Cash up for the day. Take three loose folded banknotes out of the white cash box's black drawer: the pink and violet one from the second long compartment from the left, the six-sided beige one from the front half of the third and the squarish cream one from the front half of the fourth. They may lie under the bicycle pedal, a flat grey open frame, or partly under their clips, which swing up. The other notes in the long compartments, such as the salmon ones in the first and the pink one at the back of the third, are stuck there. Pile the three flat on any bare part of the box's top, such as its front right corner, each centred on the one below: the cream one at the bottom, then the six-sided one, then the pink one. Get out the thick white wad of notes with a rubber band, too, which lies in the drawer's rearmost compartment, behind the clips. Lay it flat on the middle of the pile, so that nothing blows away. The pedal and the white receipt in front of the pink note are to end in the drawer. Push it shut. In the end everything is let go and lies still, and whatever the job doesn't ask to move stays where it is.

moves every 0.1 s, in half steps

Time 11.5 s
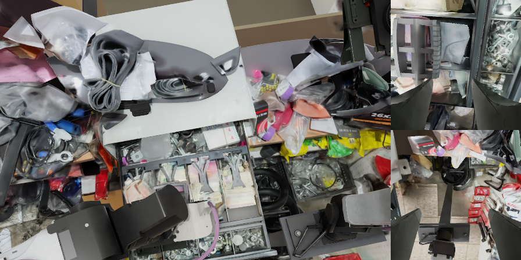C568 R571621332493590543598499518087 L475668262534592521520515403050

L532474525487516489500
L529474531489512489500
L523476527491510491500
L522476520491510491500
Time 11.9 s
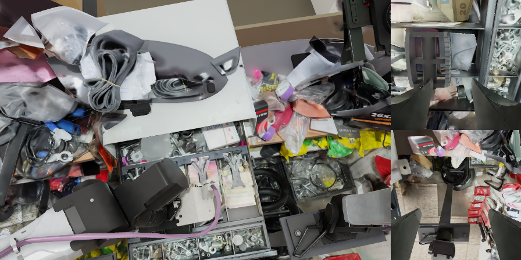C568 R571621332493590543598499518087 L477667267537592512516506402050

L520478518493508493500
L518478518495508493500
L518478518495506493500
L518478520495506493500
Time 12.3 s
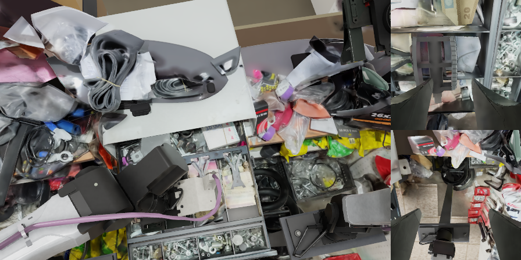C568 R571621332493590543598499518087 L478666270538592507515502401050

L516478516497504494500
L515480510499504494500
L514480505501504494500
L512480505501504494500
